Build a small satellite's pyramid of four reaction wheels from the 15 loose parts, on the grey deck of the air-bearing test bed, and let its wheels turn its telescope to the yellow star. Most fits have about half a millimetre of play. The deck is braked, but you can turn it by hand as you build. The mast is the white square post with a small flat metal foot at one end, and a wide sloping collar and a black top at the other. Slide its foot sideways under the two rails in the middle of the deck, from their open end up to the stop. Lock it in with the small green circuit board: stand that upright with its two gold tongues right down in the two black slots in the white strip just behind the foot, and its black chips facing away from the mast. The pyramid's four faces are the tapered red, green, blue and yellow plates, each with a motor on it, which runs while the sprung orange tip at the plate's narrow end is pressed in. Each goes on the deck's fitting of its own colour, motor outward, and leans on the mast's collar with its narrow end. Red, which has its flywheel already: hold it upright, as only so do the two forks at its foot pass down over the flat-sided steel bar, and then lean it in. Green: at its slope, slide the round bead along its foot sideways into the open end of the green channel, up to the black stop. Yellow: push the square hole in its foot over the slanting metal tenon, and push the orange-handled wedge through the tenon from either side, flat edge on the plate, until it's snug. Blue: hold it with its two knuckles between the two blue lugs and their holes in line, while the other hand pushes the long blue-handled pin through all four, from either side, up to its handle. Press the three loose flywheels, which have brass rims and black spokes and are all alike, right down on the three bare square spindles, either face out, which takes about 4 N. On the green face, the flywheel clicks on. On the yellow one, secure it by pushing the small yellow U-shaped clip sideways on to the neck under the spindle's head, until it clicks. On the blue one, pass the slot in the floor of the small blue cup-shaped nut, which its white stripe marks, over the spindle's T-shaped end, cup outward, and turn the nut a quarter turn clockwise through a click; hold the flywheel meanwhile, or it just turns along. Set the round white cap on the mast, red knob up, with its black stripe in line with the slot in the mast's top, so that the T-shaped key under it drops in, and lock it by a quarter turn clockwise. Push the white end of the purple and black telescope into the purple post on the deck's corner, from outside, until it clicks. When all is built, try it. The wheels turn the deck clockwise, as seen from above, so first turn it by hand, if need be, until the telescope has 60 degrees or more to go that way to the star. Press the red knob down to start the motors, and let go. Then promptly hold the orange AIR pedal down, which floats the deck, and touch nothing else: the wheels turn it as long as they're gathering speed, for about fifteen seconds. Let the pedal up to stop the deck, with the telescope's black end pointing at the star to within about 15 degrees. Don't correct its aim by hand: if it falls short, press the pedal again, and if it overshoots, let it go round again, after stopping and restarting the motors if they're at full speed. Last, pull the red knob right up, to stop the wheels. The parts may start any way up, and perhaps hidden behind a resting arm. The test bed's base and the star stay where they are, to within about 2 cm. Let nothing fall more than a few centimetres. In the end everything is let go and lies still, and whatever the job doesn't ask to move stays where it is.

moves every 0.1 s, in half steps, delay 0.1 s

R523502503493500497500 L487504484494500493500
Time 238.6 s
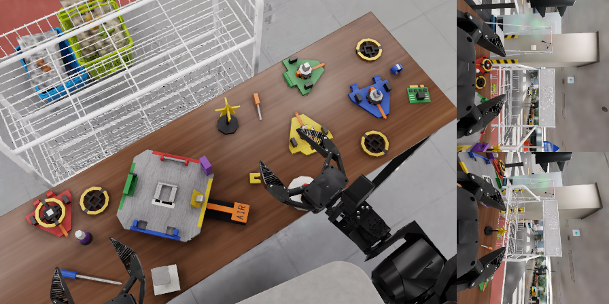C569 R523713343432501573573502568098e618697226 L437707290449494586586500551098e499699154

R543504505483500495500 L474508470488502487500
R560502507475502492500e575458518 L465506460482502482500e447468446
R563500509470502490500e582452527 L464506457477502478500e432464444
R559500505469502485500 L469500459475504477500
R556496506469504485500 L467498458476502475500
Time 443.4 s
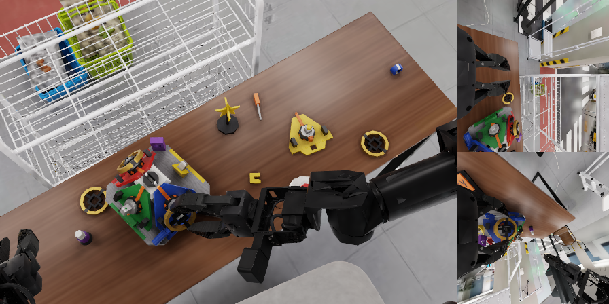C569 R476733305413549505456418537064e614674313 L406714293466570563587498548026e415642172

R506506522499500497490
R507506520500498500490
R507506520
R507504520500498500490
R505504519
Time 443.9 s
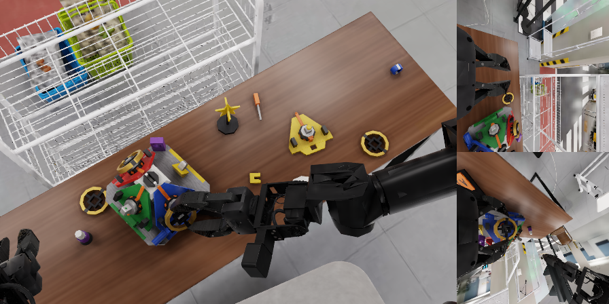C569 R476732305412548501456418538064e615673313 L406714293466570563587498548026e415642172

R505504519498498499490
R506502518
R505502519500498500490
R504502517
R504502517500498500490
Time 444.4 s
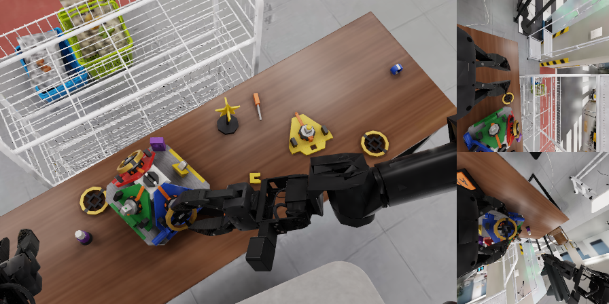C569 R477732305412547497455419538064e615672314 L406714293466570563587498548026e415642172

R504500517500496500490
R504500517500496500490
R503500514500498500490
R503498514499498502490
R504498512497498501490
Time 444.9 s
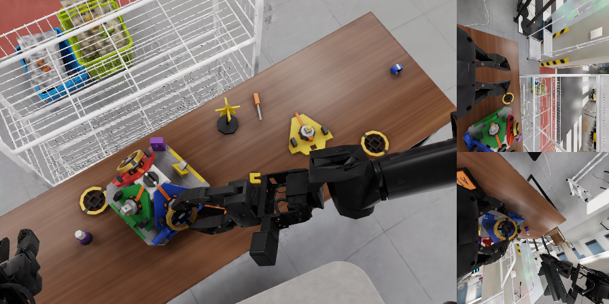C569 R477732305411546492455419538064e616671314 L406714293466570563587498548026e415642172

R504496512497498501490
R503496510500496500490
R503496508500496500490
R505496504499496502490
R504494500497494501490
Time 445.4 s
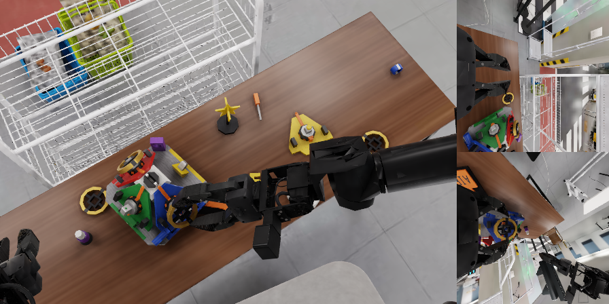C569 R477731306411545489455419538064e616670315 L406714293466570563587498548026e415642172

R504494502497494501490
R503494503497496501490
R503496503
hold
hold
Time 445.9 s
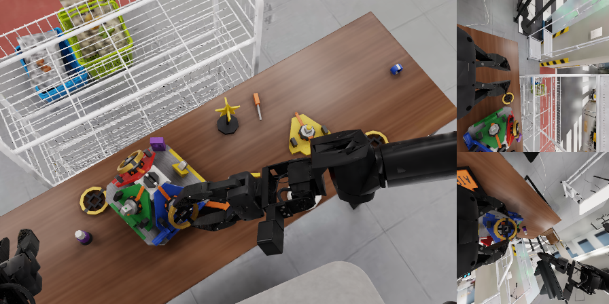C569 R478731306411543485454420538064e616669315 L406714293466570563587498548026e415642172

hold
R502498501503496497490
R502500501507492494490
R500498500509490495490
R500502500509492493490
R499502497509492493490
R498500495507490492490
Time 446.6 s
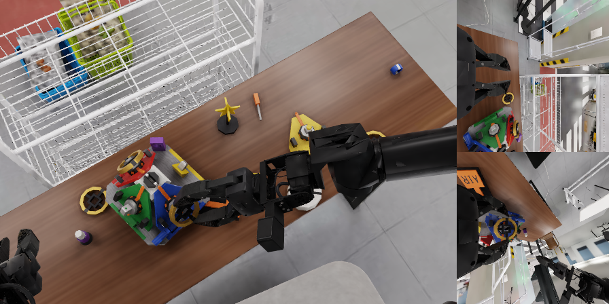C569 R478731307414549483448420530064e615668316 L406714293466570563587498548026e415642172

R498500495507490492490
R498500499509492493490
R499502497507490492490
R500500496507490492490
R498500499509492493490
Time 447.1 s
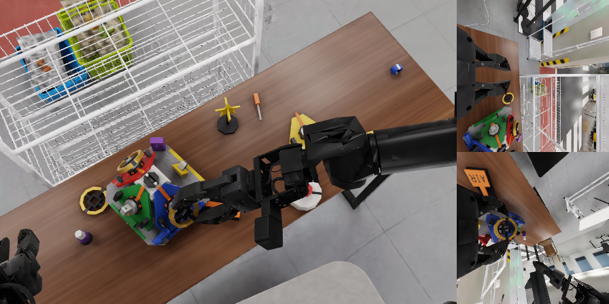C569 R478731306419556480441422520064e613666318 L406714293466570563587498548026e415642172

R499500497509492493490
R498500495507490494490
R500500496507490492490
R500502500509492493490
R498500499509492493490
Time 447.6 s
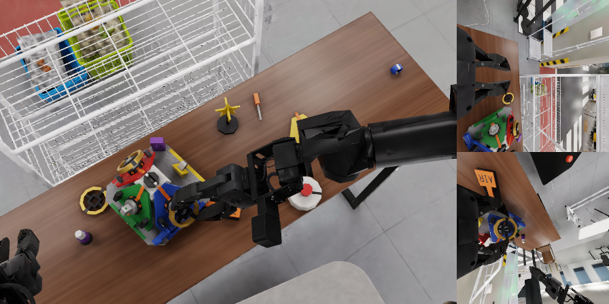C569 R479731306424562479435424510064e610665320 L406714293466570563587498548026e415642172

R500502496507490492490
R500500496507490492490
R500502500507492492490
R499502497509492493490
R501502498509490493490
